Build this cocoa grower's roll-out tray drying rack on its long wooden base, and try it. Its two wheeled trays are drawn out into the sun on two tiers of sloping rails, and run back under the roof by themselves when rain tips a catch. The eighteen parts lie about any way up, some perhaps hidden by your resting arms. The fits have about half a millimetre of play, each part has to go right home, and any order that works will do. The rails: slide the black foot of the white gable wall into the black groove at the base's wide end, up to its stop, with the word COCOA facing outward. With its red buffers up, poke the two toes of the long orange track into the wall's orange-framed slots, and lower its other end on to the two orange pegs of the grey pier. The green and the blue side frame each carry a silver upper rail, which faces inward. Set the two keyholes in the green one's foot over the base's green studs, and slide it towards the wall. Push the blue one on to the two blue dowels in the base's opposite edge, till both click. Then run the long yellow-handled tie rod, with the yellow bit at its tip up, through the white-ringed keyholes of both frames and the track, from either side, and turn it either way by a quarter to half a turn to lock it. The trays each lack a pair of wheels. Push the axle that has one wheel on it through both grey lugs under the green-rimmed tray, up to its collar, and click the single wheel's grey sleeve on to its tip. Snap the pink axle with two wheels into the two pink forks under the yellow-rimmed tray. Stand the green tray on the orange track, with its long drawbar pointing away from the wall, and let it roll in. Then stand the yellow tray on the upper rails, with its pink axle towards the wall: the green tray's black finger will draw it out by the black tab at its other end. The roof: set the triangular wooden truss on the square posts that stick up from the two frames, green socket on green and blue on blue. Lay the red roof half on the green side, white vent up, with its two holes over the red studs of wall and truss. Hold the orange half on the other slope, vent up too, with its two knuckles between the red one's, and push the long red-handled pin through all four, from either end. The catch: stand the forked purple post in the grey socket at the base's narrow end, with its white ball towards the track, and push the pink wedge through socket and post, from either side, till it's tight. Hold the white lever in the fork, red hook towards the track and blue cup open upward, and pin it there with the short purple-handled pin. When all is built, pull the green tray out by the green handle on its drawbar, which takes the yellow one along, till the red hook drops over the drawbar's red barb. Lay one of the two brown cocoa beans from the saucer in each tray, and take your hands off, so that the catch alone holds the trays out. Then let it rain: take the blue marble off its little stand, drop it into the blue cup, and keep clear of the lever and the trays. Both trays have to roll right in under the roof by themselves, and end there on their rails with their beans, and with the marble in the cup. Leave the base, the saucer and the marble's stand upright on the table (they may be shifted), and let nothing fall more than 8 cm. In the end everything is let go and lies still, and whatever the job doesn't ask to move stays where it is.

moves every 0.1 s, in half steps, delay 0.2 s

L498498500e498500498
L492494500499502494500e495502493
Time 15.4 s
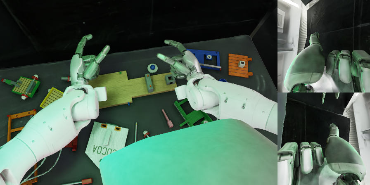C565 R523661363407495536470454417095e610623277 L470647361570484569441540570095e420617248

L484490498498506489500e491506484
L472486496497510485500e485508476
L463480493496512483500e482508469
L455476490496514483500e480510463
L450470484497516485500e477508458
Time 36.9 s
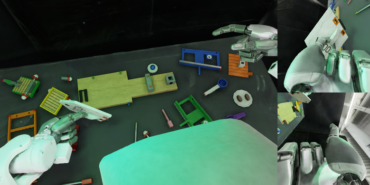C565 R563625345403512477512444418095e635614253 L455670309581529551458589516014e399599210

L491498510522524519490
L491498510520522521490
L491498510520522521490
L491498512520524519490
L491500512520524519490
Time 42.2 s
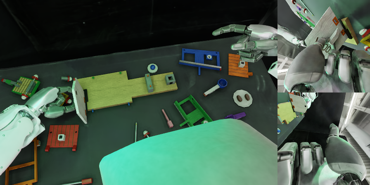C565 R563625345403512477512444418095e635614253 L444680326570570516477500597014e405610227

L501502506
L499502506
L499500506
hold
hold
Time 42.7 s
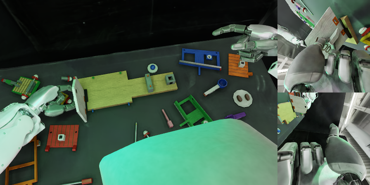C565 R563625345403512477512444418095e635614253 L444680327570570516477500597014e406611228

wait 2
L498502508
L496502516
L498500518
L498500516
L498500510
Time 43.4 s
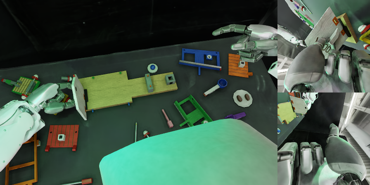C565 R563625345403512477512444418095e635614253 L443680330570570516477500597014e406611230

L498500508500498500490
L499500512
L497500512
L498500510
L497500512
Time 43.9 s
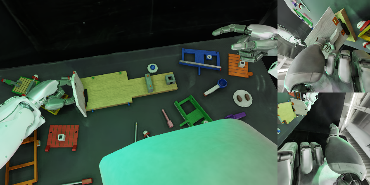C565 R563625345403512477512444418095e635614253 L443679333570570517476500597014e408612232

L499500512
L500500510
L498500508
L498500508
L498500508
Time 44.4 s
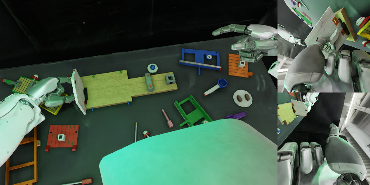C565 R563625345403512477512444418095e635614253 L442679335570570517476500597014e409613234

L498500508
L498500508
L499500506
L501500506e504512499
L500500508e506512501
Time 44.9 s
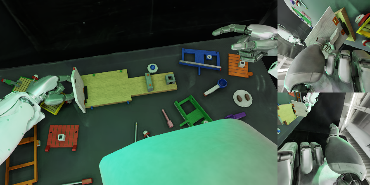C565 R563625345403512477512444418095e635614253 L442679337570570517476500597014e410613235

L498500508
L498500508
L500500508
L499500506
hold
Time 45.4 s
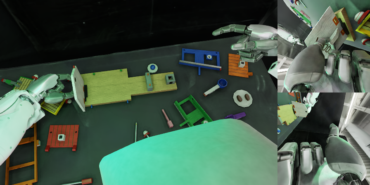C565 R563625345403512477512444418095e635614253 L442680339570570517476500597013e411615236

hold
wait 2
L500500498500502500490
L501500496500506500490
L501500494500508500490
L502500492500508500490
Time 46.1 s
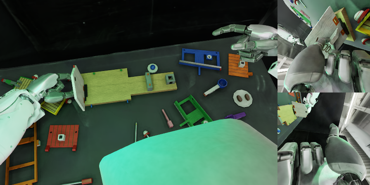C565 R563625345403512477512444418095e635614253 L442680339570570516477500597013e411615237

L502500492500506500490
L503500495
L503500495
L503500497
hold
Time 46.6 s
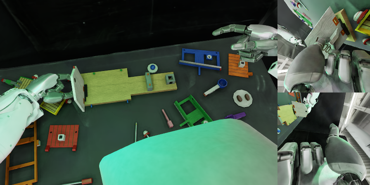C565 R563625345403512477512444418095e635614253 L442680338570570514481500598013e411615237

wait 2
L501500496
L501500494500498500490
L500500502
L498500510
L499500514
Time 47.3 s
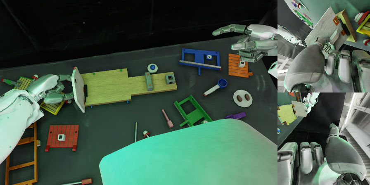C565 R563625345403512477512444418095e635614253 L442680337570570513481500598013e411615237

L499500514
L497500512
L498500510
L498500510
L498500510
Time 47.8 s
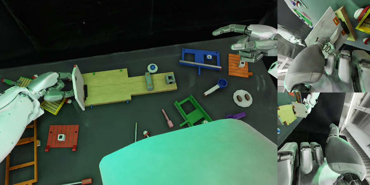C565 R563625345403512477512444418095e635614253 L442679340570570513481500598013e413615239

L497500512
L497500512
L498500510
L498500510
L498500508
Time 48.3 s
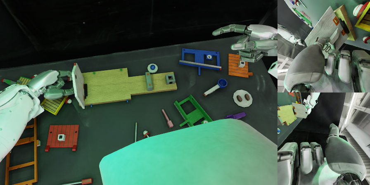C565 R563625345403512477512444418095e635614253 L442679342570570513481500598013e414616241

L498500508
L498500510
L497500512e507512504
L497500512e508512502
L498500510
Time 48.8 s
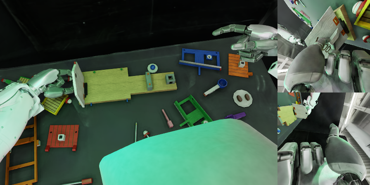C565 R563625345403512477512444418095e635614253 L441680343570570513481500598013e415616242

L498498508
L499500506
L497500503
hold
hold
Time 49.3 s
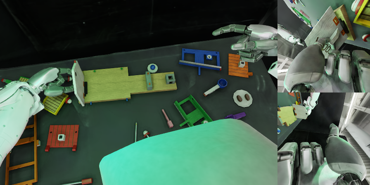C565 R563625345403512477512444418095e635614253 L441680344570570513481500598013e416618242

L499498504
hold
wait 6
L498502500502504500490
L500506498502508500490
L500504500
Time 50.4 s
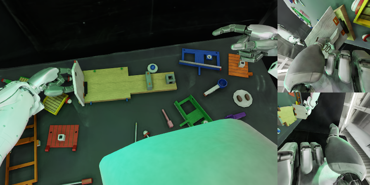C565 R563625345403512477512444418095e635614253 L441680344570570513482500598013e416618243

L500502502
L501502504
L501504506
L501504506
L500502508
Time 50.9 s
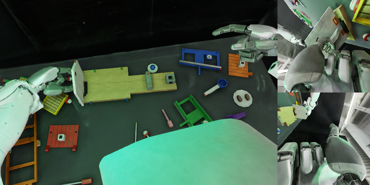C565 R563625345403512477512444418095e635614253 L441680345571570511485500599013e418618245

L499502506
L499504506
L498504508
L500502508
L500502508
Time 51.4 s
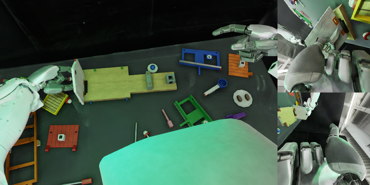C565 R563625345403512477512444418095e635614253 L441680346571569511485499599013e419618246

L498504508
L499504506
L499502504
hold
hold
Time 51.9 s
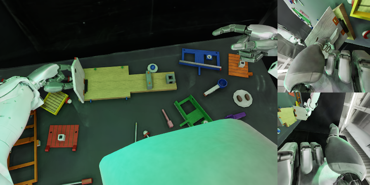C565 R563625345403512477512444418095e635614253 L441680348571570511485499599013e421619248

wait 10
L500504500504502501490
L500502500510504502490
L500502502510504500490
L500502502508498502490
hold
hold
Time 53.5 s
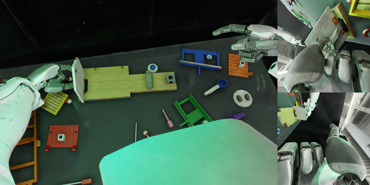C565 R563625345403512477512444418095e635614253 L441680348570570514486494599013e421620247

hold
hold
L499502504
L498504508501500504490
L499504506
L499502504
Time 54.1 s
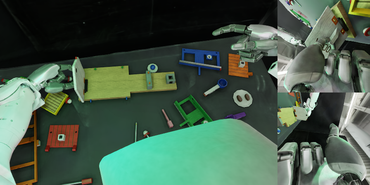C565 R563625345403512477512444418095e635614253 L441679349569570516485492599013e421621247

L499502506499500504490
L499504504
L499504506
L501502506499500504490
L501502504
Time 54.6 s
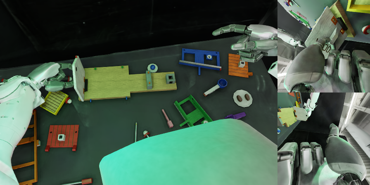C565 R563625345403512477512444418095e635614253 L441680350568571516486492599013e422620248

L499504506
L498502508
L501502504
hold
hold
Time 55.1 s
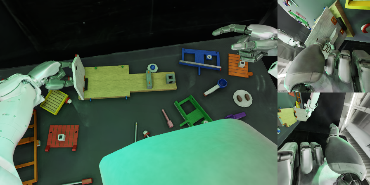C565 R563625345403512477512444418095e635614253 L441680351567573515486492599013e423620250

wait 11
L500504502503502503490
L500504502509504506490
L498504502509502506490
L498504502507502506490
L499502504505500505490
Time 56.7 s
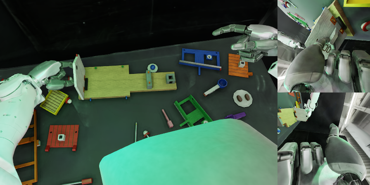C565 R563625345403512477512444418095e635614253 L441680351565574518487487598013e423620249

L499502504
L499504504
L499504506
L499502504
hold
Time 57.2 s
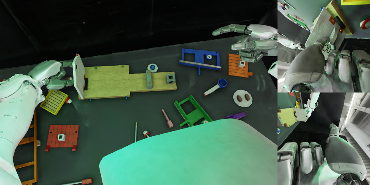C565 R563625345403512477512444418095e635614253 L441680352563575520488485598013e423620249

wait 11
L500502500500500502514
L500502500500500502506
hold
hold
hold
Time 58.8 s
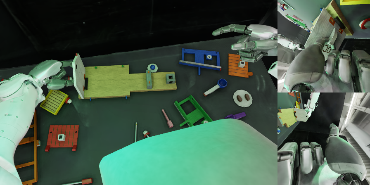C565 R563625345403512477512444418095e635614253 L441680352563575520488485598017e423620250

hold
L496502499500500500509
L492502500500500500509
L494500501500500498505
hold
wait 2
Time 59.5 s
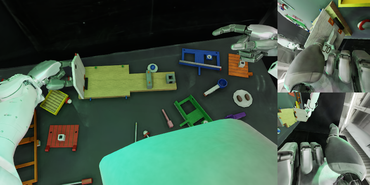C565 R563625345403512477512444418095e635614253 L440680352563575520487485598023e423620249

hold
L498488500
L496476499
L494470499
L494472499
L492472498
L494472501
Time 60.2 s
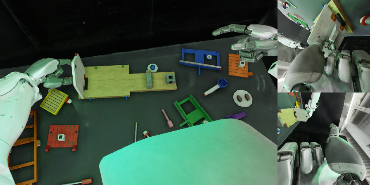C565 R563625345403512477512444418095e635614253 L440676352563575520488485598023e421619248

L496482501
L496482499
L494476499
L494478499
L498490500500498502508
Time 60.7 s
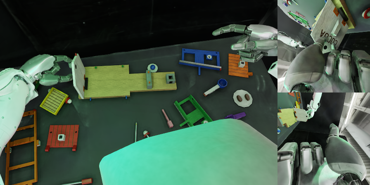C565 R563625345403512477512444418095e635614253 L439670351563575520488485598023e417616246

L498498500500498502508
L498500500500500500505
hold
hold
hold
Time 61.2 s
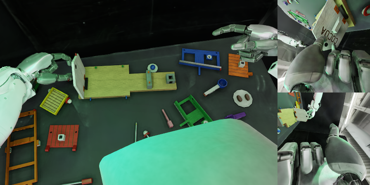C565 R563625345403512477512444418095e635614253 L438667351563575520487485598030e415615244

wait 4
L498500498497500503500e497496497
L494502490493500513500e488486491
L485504478488502526500e476474480
L472504463483502539500e465462472
L460506452483500547500e460454460
L448506441484496554500e459452454
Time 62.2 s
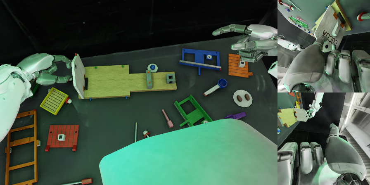C565 R563625345403512477512444418095e635614253 L436668348552584514490490599030e412611241

L438502430485494558500e461452446
L433498427487494557500e465454445
L436492430490494551500e473458447
L446488438496494544500e478466452
L458486451498496534500e485474460
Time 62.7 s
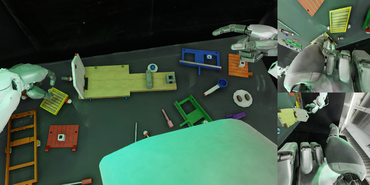C565 R563625345403512477512444418095e635614253 L421669329501600501489499599030e403599229

L474490469499498522500e491486475
L490496490500498508500e498494491
hold
hold
hold
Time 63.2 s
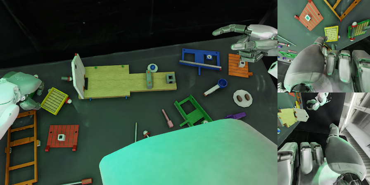C565 R563625345403512477512444418095e635614253 L415667323484599500487498599030e400595222

hold
L494512490496500507500e500502500
L475540466486496524500e500512498
L455568436478490544500e503524497
L439576416474490560500e503532495
L435562409474494570500e506538491
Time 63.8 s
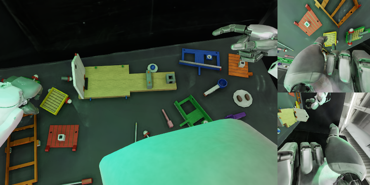C565 R563625345403512477512444418095e635614253 L411673318471595493484503599030e400597222

L438536414479498573500e507540489
L451512427485500566500e505534487
L467496445492502554500e505528489
L484494470497504532500e504518491
L496498489497502512500e501508496
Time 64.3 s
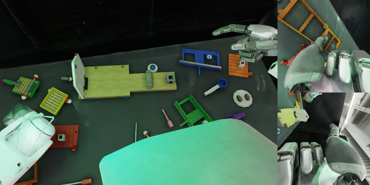C565 R563625345403512477512444418095e635614253 L395683297422558476476508597030e402605220

hold
hold
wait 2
L500508500
L500516500
L500518500
